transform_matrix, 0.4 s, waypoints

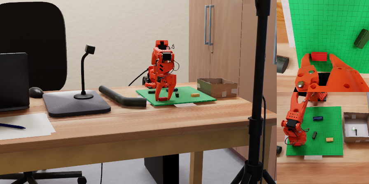R 266 -63 12, 6 -2 -100, -6 100 -2, 40. Camera 1508 -502 352, -94 25 -24, 26 97 0
matrix: -0.997 -0.055 0.062 0.266 -0.056 0.998 -0.016 -0.063 -0.061 -0.019 -0.998 0.012; gripper: 0.040

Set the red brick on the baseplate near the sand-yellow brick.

matrix: -0.997 -0.038 0.072 0.266 -0.040 0.999 -0.019 -0.068 -0.071 -0.022 -0.997 0.013; gripper: 0.034
